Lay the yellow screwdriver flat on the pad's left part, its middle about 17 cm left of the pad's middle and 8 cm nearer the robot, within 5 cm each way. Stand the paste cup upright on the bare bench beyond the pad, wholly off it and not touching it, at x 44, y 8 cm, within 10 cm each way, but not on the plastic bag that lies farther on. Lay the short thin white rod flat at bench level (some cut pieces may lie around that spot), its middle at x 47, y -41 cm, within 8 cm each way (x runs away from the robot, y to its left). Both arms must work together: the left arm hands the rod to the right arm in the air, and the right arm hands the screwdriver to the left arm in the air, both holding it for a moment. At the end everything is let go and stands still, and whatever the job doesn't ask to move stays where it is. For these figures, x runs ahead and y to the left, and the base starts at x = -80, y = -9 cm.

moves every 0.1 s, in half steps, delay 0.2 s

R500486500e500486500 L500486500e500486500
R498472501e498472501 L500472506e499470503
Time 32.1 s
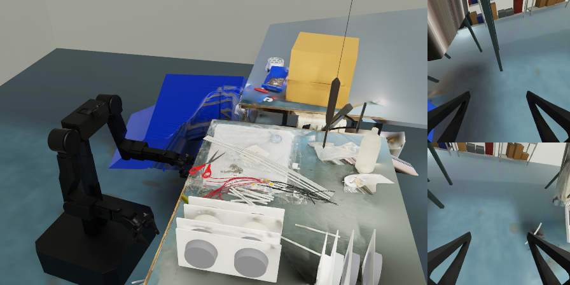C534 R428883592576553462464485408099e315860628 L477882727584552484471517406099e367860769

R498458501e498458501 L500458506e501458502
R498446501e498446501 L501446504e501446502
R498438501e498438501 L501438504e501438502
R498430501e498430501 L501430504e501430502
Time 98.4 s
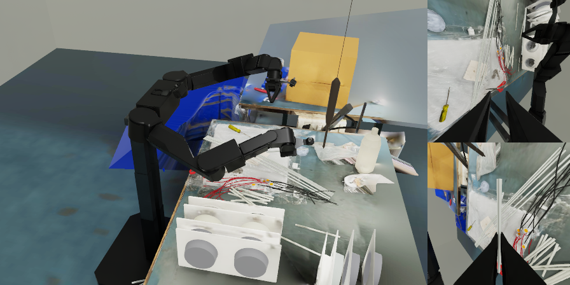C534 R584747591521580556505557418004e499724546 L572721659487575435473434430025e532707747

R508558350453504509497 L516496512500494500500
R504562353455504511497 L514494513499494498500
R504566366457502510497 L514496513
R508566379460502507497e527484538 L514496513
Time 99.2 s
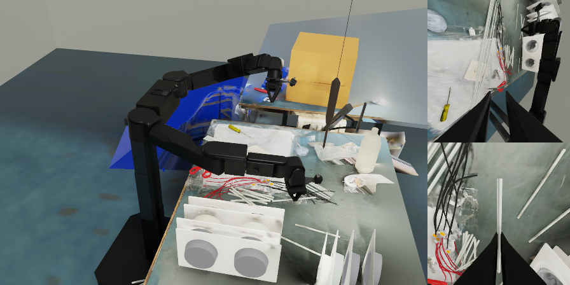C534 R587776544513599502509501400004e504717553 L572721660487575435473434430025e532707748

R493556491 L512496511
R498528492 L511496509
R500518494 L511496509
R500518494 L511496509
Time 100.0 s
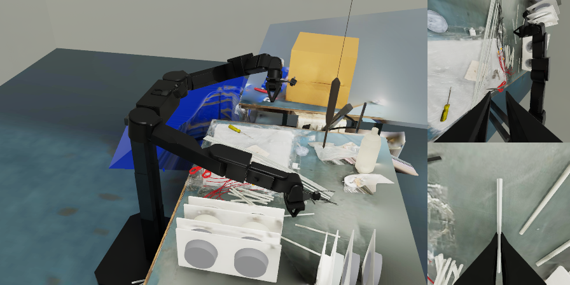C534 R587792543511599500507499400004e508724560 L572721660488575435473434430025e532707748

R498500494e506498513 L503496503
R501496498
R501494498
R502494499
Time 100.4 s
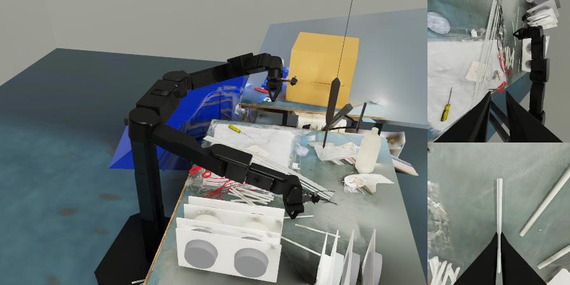C534 R586794542509600500507499400004e509725561 L573721661489575435474434429025e531707748

R502494499
R501494498
R501494498
R501494498
R501494498
R501492498
R501494498
R501494498
R501494498
R502494499
R502494499
R502494499
R502494499
R502494499
R502494499
R502494499
R502494499
R502494499
R501494498
R501494498
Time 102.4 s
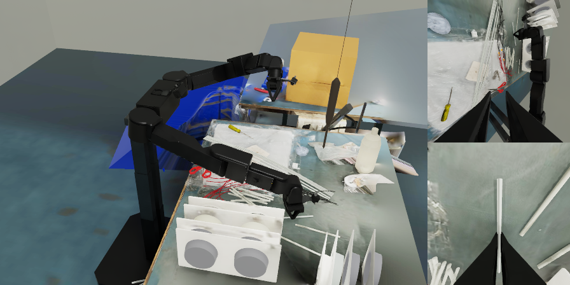C534 R586794542509600499507499400004e509724562 L573721661489575435474434429025e531707748

R501494498502500499514
R501494498502500499513
R504496499500504500511
R502496501
R503496503e499498498
hold
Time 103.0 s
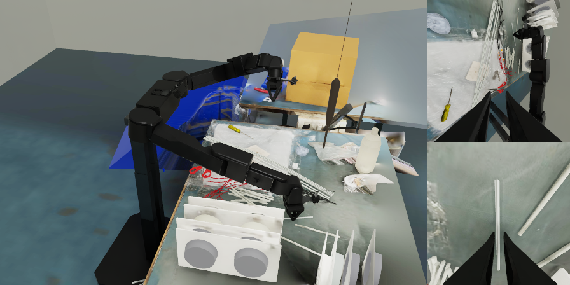C534 R586794541510600500507499400015e509724563 L573721661489575435474434429025e531707748

R503482510506502498500
R502470508
R498438509504496491500
R493408496504498484500
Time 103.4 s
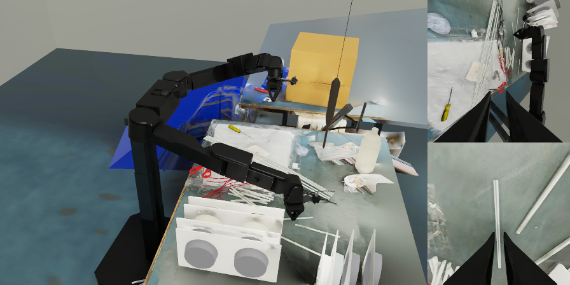C534 R586793542508600499507498400015e507723559 L573721661489575435474434429025e531707749

R481394497504492476500e418436386
R479398508503492468500e416440401
R473426514497486476500
R476452517500490484500
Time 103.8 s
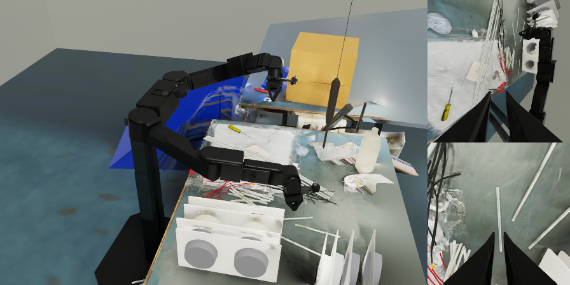C534 R585775541524597501504500400015e497717544 L573721662489575435474434429025e531707749

R485470513501494489500
R489472505500494492500
R495470495500500492500
R495472491500502492500
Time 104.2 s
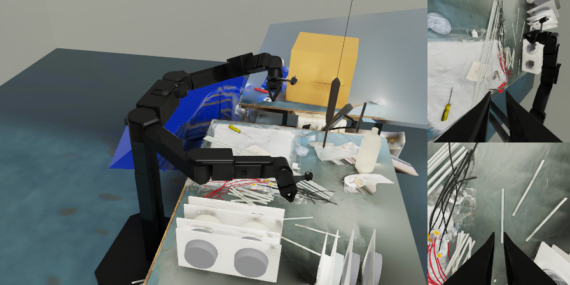C534 R581770544531595503509500400015e489712536 L573721661489575435474434429025e531707749

R495480491
R497486490
R499486490
R499486490
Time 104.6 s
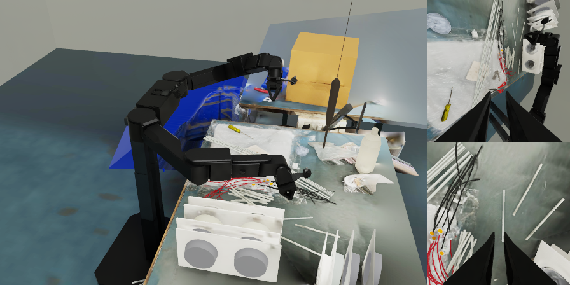C534 R580768544533594503509500400015e487712535 L573721661489575435474434429025e531707749

R499486490
R499486490
R499486490
R499488490
R500494494
R499496498
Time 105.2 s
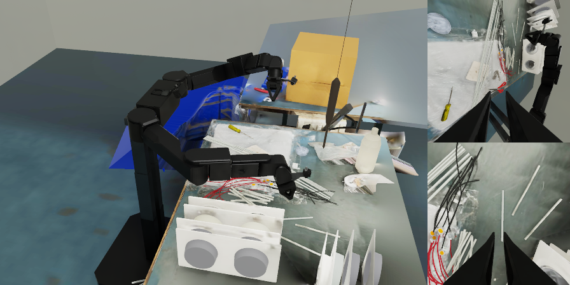C534 R580767543534594502509499400015e487712534 L573721661489575435474434429025e531707749

hold
hold
hold
hold
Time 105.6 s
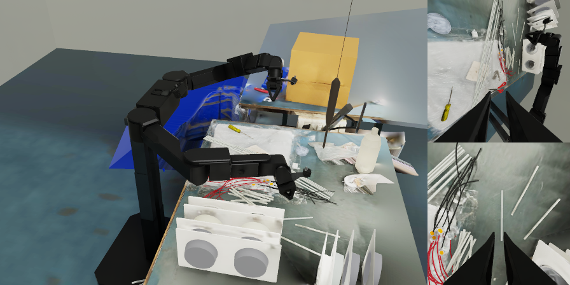C534 R580767543534594502509499400015e486711534 L573721661489575435474434429025e531707749

hold
hold
hold
hold
